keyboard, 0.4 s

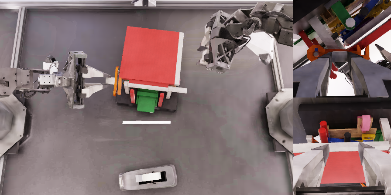R 154 637 320, -36 93 5, -14 0 -99, 37. L -105 695 265, 88 44 18, 12 -57 81, 17. Camera 798, 1 96 30, 100 -1 0

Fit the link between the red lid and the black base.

R> f1 L> d3 x14
